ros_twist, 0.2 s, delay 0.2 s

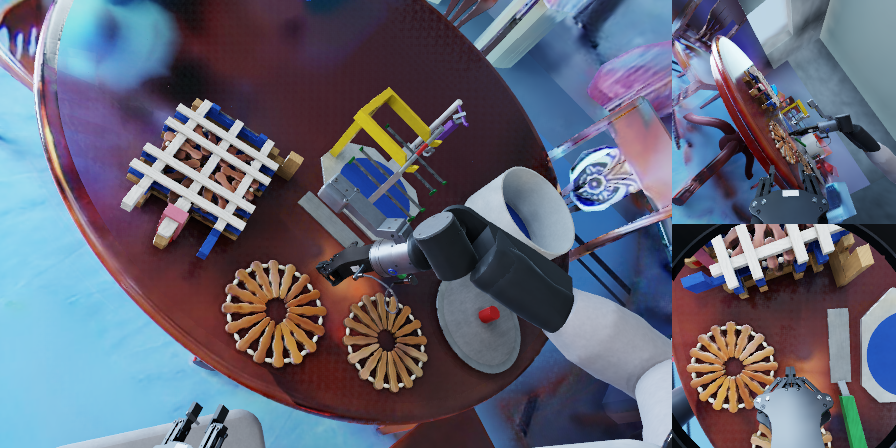R 382 -204 22, 24 18 -95, 59 -81 0, 0. L 182 26 32, 78 -62 -5, -29 -43 85, 45. Camera 136 197 697, 38 -51 -77, -22 -86 46

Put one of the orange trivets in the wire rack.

right_twist: {linear: {x: -0.003, y: 0.002, z: -0.002}, angular: {x: 0.00, y: 0.00, z: 0.00}}
right_gripper: {position: 0.000}
left_twist: {linear: {x: 0.001, y: 0.003, z: -0.037}, angular: {x: -0.11, y: 0.01, z: 0.02}}
left_gripper: {position: 0.046}
